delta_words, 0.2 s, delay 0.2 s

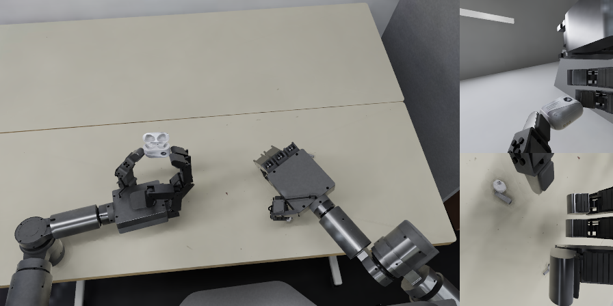R 110 832 367, -10 99 13, 9 14 -99, 28, tips -60 -71 133, -64 -105 128, -40 -122 128, -6 -90 63. L -151 697 378, 0 -81 58, 99 -9 -12, 44, tips -57 84 127, -69 144 128, -37 150 126, -11 105 32. Camera 887, 0 88 48, 100 0 0

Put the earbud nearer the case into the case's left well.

R right 8 down 1 near 16 tipaway 0 open 2t500500500i500501499r500500500 L right 0 tipaway 0 close 1t500500500i500500500m500500500r500500500
